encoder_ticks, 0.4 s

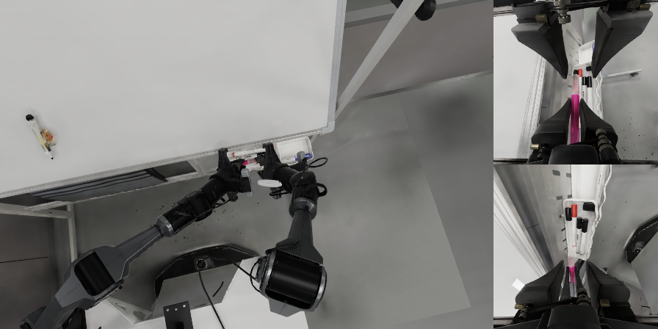R joints -31 88 -35 60 40 6, 295 -330 -47, 50 34 -80, -85 2 -52, 36. L joints -64 141 -112 30 19 14, 316 -273 -64, 48 -59 -65, -80 2 -60, 13. Camera 115 -257 831, 22 -4 -98, -23 -97 -1
1697,3054,1653,2730,2500,2120,36,1323,3656,770,2389,2263,2211,13

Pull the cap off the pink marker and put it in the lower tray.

1767,3101,1652,2829,2429,2068,36,1323,3653,772,2394,2261,2206,0
